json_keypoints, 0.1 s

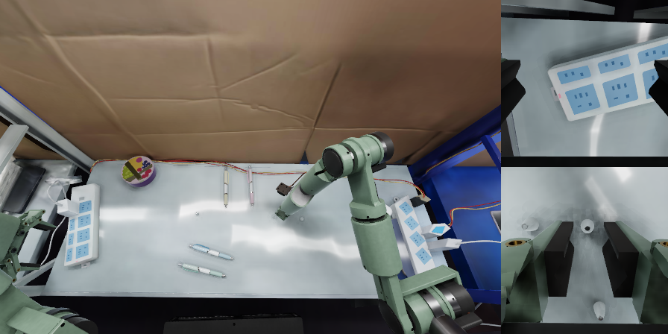R 526 -166 20, 7 9 -99, 76 -65 -1, 20. L 414 452 87, 1 0 -100, 100 1 1, 75. Camera 332 -40 654, 47 -3 -88, -2 -100 2
{"right": {"points": [517.7, -177.0, 139.0, 510.5, -153.4, 19.8, 541.2, -179.5, 19.6]}, "left": {"points": [413.1, 451.9, 207.5, 461.6, 452.5, 87.8, 366.2, 452.0, 87.2]}}

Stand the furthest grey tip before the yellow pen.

{"right": {"points": [517.7, -177.0, 138.8, 518.2, -160.0, 19.6, 533.5, -173.0, 19.5]}}
